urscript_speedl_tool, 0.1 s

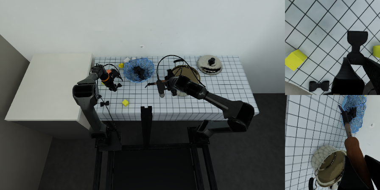R 129 733 457, -18 81 56, -23 -59 78, 30. L -226 925 530, 23 97 1, 64 -14 -75, 32. Camera 1008, -2 89 46, 100 2 0

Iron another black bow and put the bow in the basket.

speedl(in_tool([0.033, 0.062, 0.027, -0.01, 0.03, -0.05]), a=5) # right
rq_move(255) # right
speedl(in_tool([0.071, 0.072, 0.001, -0.06, 0.01, -0.41]), a=5) # left
rq_move(255) # left
